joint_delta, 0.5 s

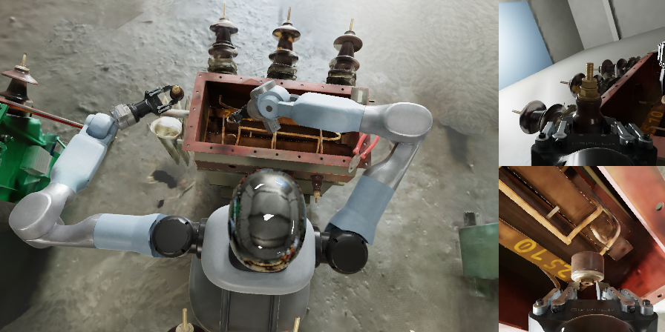R joints -130 -66 102 103 -40 34 -29, 469 118 678, 24 48 -85, -69 70 20, 24. L joints 145 0 -97 -94 -64 -26 36, 527 319 740, 65 -74 -19, -75 -57 -35, 41. Camera -42 33 1701, 30 1 -95, 7 -100 2

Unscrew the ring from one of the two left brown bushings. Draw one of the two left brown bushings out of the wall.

R528494460477383503638476 L502572501615393538614459
